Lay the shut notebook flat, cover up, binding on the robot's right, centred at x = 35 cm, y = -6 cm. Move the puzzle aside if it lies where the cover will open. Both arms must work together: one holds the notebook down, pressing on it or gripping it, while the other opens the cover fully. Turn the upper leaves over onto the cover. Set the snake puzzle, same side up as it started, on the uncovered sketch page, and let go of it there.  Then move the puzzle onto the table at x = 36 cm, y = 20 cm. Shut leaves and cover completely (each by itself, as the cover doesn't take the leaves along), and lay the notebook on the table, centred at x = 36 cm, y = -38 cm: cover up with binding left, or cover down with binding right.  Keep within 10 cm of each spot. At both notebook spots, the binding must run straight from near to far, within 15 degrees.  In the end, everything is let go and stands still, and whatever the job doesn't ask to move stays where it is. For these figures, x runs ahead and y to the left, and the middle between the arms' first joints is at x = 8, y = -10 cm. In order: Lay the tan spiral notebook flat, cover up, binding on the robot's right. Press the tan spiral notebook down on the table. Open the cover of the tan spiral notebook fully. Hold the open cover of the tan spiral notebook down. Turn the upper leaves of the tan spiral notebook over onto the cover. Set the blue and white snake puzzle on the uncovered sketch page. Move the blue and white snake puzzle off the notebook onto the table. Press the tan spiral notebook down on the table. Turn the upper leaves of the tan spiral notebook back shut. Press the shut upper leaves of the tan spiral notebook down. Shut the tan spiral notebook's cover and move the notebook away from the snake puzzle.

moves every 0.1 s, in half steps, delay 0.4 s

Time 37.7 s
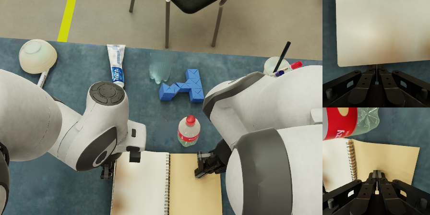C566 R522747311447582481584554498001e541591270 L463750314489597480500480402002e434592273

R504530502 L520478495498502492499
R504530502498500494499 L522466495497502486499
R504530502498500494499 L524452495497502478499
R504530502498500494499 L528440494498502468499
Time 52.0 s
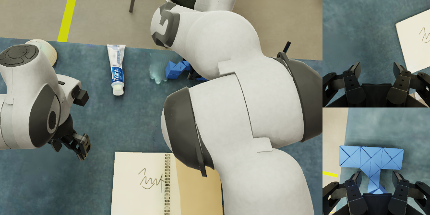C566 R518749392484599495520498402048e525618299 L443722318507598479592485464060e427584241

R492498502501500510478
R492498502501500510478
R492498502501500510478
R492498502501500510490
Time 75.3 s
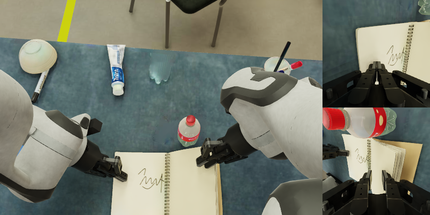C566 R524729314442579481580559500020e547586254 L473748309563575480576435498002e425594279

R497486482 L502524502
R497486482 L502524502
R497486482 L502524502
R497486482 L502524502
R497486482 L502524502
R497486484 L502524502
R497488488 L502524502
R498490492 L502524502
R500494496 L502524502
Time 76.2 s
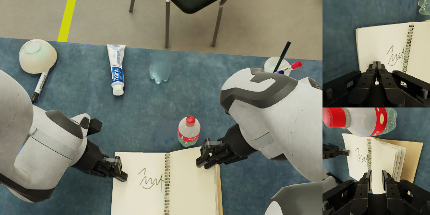C566 R524729313442579481581559500020e547585253 L473748309563575480576435498002e425594279

L502524502
L502524502
R502504502 L502524502
R502504502 L502524502
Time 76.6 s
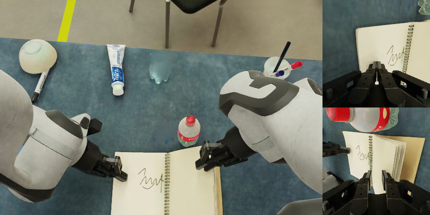C566 R523727311443580481581558499020e547585250 L473748309563575480576435498002e425594279

R502504502 L502524502
R502504502 L502524502
R502504502 L502524502
R502504502 L502524502
R502504502 L502524502
R488494503498500496500 L502504502496500498499
R474484503498500492500 L504486502496500496499
R458474504499500486500 L508456502497502490499
R448464507501500482500 L514426501497502486499
R446460509503500482500 L514406501497502484499
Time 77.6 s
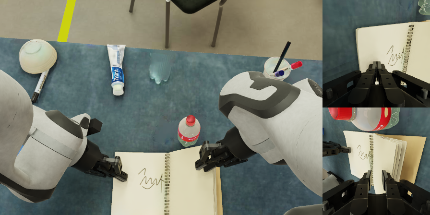C566 R523727311443580480581558499020e547584248 L473748309563575480576435498002e425594279

R442464509505500480500 L524394499497502484499
R440470507507502480500 L532392490497502486499
R442476505507502480500 L537398482495502488499
R432486504507502476500 L535410476495502490499
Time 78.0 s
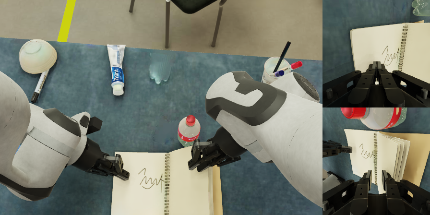C566 R517723311448582477585553498020e546584245 L475744310568570480572430499002e425592276

R424492502506502470500 L535420474496502492499
R430482502504500472500 L521444475496502496499
R438468505505500476500 L511462475
R463452510505502484500 L505476478
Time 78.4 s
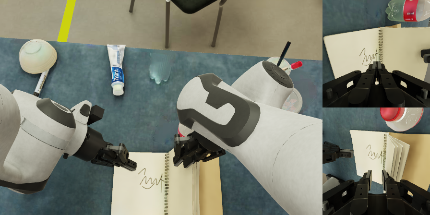C566 R508719311456587477589545498020e545583239 L481731312574565480566425498002e425589267

R481442515506502492500 L503482478
R512458507502502498540 L503484478
R536478500500500502540 L503482480
R566500494496500504540 L503482480
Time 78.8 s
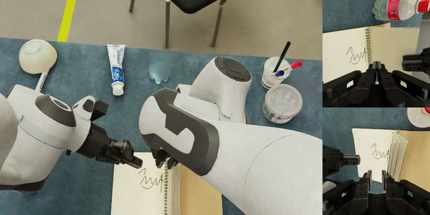C566 R499717310469592478595532499020e543583236 L484726312575563480564423497002e426587262

R588514489494498506540 L503482480
R597522487494496506535 L503482480
R573516488496496506526 L503482480
R567524488496494506518 L489494483
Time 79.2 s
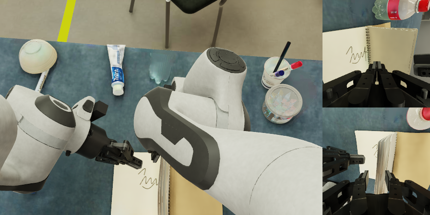C566 R501712311470593478595530498041e545583232 L484726312575563480564423497002e426587261

R565532486496492506509 L475506489
R565538486496492506500 L468514494
R561556485492494502500 L454536499500500498499
R555572485492494498500 L442556499500502494499
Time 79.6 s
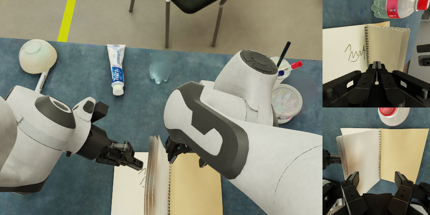C566 R514715310469592475595531496074e546583233 L484725310575563479564423499002e426586260

R545588485490492495500 L436574502499504490499
R539602488492492492500 L436590502499506486499
R537608488492492492500 L446592503499506482499
R537612488492492492500 L456588506499506480499
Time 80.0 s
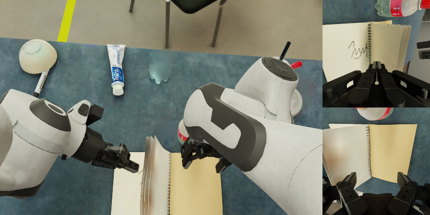C566 R523720306468590471595532496075e546583237 L480727309575563480564423500002e425587262

R534604492494492494500 L467578512499506480499
R530596496496494494500 L471570514499506482499
R518576505 L467558514499506484499
R509560514 L461548514501506488499
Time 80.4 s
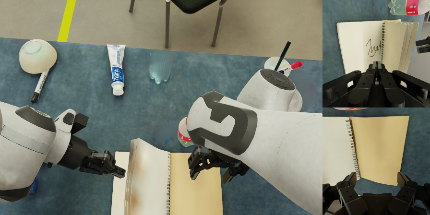C566 R528733303473590465596528497075e545585249 L471736308578559480560420500002e421590272

R499548520 L453536513501504490499
R495540520 L447528511502504494499
R493532520 L456512508502504494499
R495524518 L470498508502504496499
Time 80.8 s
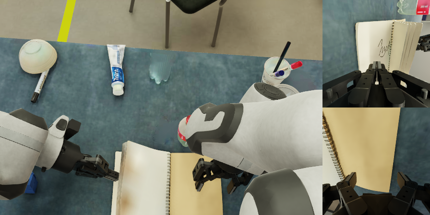C566 R531744299476589462597525497075e542587261 L467743308581554479556417501002e417596282

R495518518 L498496506502504496499
R497516516 L520496505502506496499
R497514516 L522498503502506498499
R497514516 L528500504
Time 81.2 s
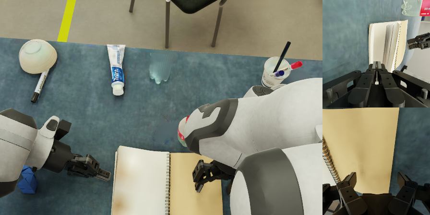C566 R531747300476589461597525497075e542589265 L462744309582553480554416501002e414598285

R497514516 L530502506
R497514516 L529504508
R497514516 L527506509
R497514514 L519508509
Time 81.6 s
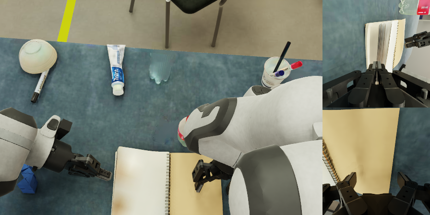C566 R531747300476589461597525497075e541589266 L464743308583552478553415500002e414597285

R497512512 L513516511
R496510508 L509522512
R496508506 L507528512
R496506504 L507530512
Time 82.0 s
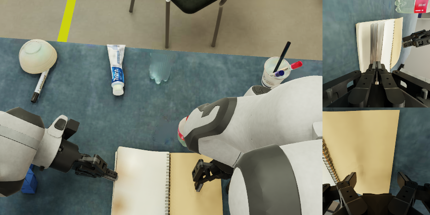C566 R531748301476589462597525498075e541589266 L469742308583551477552415499002e416597285

R498504504 L505530510
R498504504 L503528510
R498504504 L503528510
R498504504 L501526510
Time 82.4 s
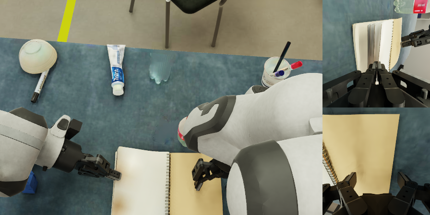C566 R531749301476589463597525498075e541590267 L470742308583551478552415499002e417597285

R498504504 L501526510
R498504504 L501526510
R498504504 L501526510
L501526510
L503522510
L502518508
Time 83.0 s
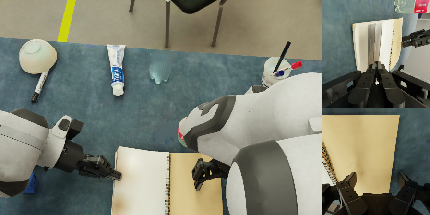C566 R531749302476590463597526498075e541590267 L470743308583551478552415500002e417598285

L502510506
L500506504
hold
hold
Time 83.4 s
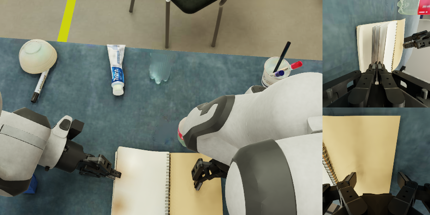C566 R531749302476590463597526499075e541590268 L470745309582552478553415500002e417599287

hold
hold
R494502500 L498506500
R490502501 L498514500
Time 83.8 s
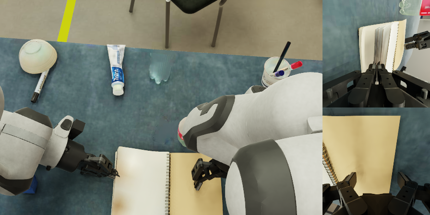C566 R531749302476590463597526499075e541590268 L470746309583552478553415500002e416600288

R486502501 L500518500
R480502499 L500522500
R478502499 L500524500
R478502499498502500500 L500528500
R482502499 L500528500
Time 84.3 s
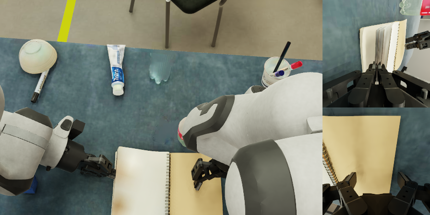C566 R530749302476590463597526499075e541590268 L470747309582552478553415499002e416600289

R486502499 L500528500
R488492499498502508495 L500528500
R490480499499500518495 L500528500
R492468498500500528482 L500526500
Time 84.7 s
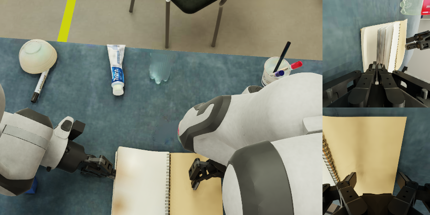C566 R529749302475590463597526498075e540590268 L470747309583552478553415498002e416601289

R488456499498500536485 L500526500
R484444499498500544488 L500526500
R474434497497500552500 L500526500
R467422488497500556475 L500508500
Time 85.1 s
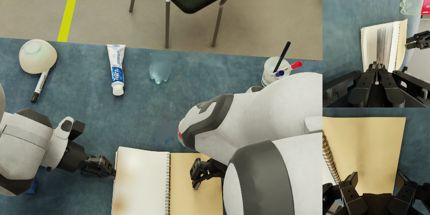C566 R529749302472589464595530498067e541590268 L470747309583552478553415498002e416601290

R463412482499500560475 L500490500
R447398479499500546468 L488480501498498504499
R431388480498498530477 L478468499496500508499
R425390486500498500486 L452440501497500516499
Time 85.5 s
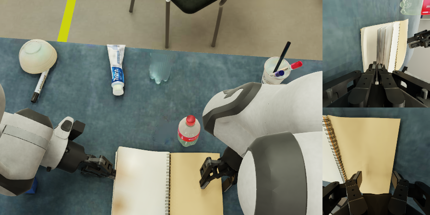C566 R532745303456582464588547498052e545590267 L470747309583552478553415498002e416601289

R421392488501500480495 L426414500497502524499
R423408482498500468492 L414398499498502530499
R435426476498500462492 L416388497500500534499
R455446474498502462494 L427394490500500534499
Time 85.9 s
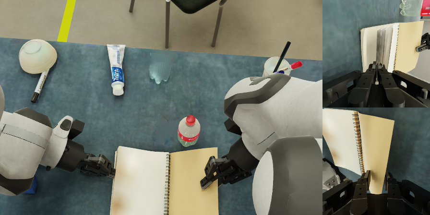C566 R525734303442573464578562498020e546588261 L469746311582553479554416499002e416598286

R477466477500504464500 L439402487498500532540
R491480478500504468500 L449416487498498528540
R499486482500504472500 L457430488497498524540
R503490482499504476500 L465442486497498520540
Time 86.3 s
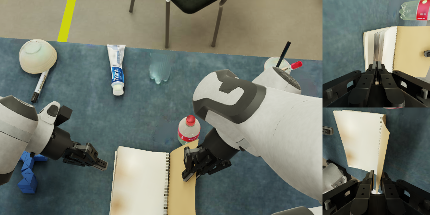C566 R511723304453580463586551500012e544584248 L459735315574564478565424497002e418591272

R507490484499504478500 L469452484495500516538
R511490485499504482500 L475464479495500512529
R513490487501504486500 L479470479493500510519
R515490489501504488500 L481472479492500508510
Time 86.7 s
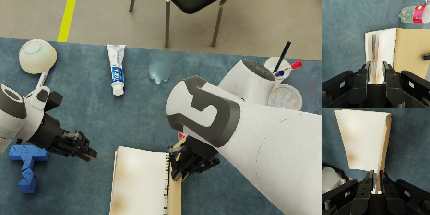C566 R507722303461584463591541499012e543584243 L453725317565573480574433496032e420585258

R517490489501502490500 L481474481492500508500
R517490489501502490500 L481472483494500508500
R517490489501502490500 L479470487494498508500
R517490489501502490500 L481472487494498508500
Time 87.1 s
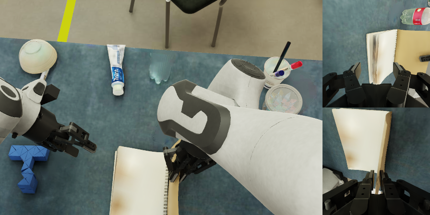C566 R506722303464585462592538499012e542584243 L452721318562576480577436496060e421584252

R517490487501502490488 L483476485494500506500
R517490487501502490488 L485480483494500504500
R513490487502504492491 L487484481494500504500
R513492487500504494500 L487486481492500504500
